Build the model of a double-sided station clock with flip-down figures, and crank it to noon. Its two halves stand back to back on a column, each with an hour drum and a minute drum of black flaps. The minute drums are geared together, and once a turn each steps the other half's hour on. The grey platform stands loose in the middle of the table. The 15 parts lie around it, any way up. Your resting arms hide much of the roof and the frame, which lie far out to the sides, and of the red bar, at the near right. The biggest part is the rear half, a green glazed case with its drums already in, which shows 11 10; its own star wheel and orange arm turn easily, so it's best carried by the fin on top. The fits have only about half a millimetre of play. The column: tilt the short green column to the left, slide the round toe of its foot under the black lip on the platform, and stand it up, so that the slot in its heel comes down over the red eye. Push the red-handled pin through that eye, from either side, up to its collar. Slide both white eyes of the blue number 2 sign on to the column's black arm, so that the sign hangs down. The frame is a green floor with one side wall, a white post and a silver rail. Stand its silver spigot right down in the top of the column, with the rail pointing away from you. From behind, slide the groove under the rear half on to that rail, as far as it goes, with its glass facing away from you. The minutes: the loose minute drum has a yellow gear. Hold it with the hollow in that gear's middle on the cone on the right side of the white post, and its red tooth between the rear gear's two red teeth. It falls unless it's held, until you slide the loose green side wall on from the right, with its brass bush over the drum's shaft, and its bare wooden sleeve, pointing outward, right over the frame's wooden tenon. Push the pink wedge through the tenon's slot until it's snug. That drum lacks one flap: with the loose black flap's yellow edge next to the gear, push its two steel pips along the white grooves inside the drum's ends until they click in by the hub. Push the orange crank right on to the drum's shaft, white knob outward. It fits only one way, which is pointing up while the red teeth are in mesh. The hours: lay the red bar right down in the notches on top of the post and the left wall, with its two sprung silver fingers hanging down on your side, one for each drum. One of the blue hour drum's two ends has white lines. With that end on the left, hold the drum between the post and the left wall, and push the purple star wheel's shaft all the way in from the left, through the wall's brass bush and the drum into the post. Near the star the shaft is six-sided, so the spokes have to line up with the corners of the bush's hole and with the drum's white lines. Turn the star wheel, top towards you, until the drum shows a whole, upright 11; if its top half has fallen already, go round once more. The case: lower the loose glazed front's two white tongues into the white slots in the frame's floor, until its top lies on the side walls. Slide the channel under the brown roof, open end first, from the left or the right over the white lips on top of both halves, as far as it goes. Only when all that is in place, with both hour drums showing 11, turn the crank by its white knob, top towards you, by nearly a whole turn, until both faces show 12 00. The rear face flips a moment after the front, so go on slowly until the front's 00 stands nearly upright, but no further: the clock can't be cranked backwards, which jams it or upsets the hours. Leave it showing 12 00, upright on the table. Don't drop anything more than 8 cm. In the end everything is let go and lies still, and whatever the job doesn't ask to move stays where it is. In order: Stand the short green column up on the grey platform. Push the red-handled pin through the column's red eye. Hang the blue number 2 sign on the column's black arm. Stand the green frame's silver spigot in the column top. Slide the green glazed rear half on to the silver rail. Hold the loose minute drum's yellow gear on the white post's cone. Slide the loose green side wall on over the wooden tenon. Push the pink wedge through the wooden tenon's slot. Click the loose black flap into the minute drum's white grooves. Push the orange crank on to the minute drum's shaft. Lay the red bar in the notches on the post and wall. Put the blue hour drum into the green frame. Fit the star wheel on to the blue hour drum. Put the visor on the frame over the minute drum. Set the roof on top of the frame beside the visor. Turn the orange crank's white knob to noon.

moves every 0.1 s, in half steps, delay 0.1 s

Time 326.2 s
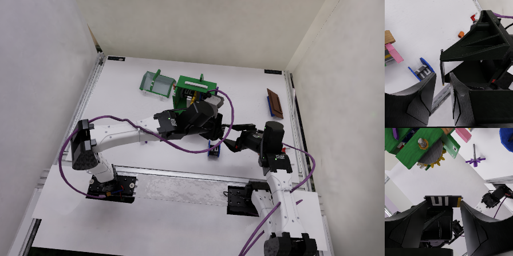C562 R535678343436543564481571433054 L534677341574555539565459436025

L500496500
L500496500
L500496500
L498496499
L498496499
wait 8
L500500500499500497475
L500502500498500499475
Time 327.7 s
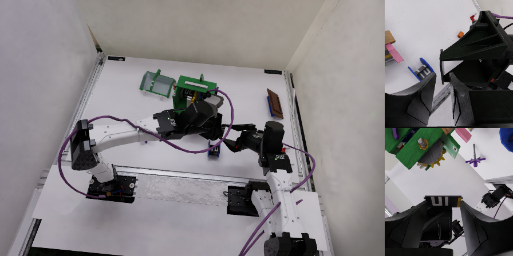C562 R535678343436543564481571433054 L534677341574555539565459436020

L502502501500500500485
hold
hold
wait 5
R500500500500500500518
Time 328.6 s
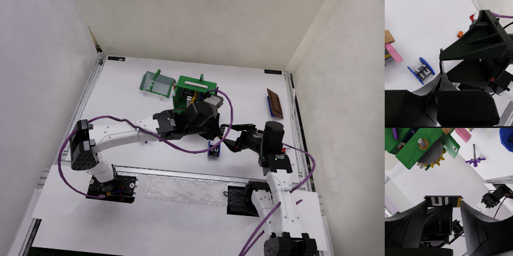C562 R535678343436543564481571433054 L534677341574555539564458436002

R500500500500500500518
R500500500500500500517
hold
R513490488 L502498501
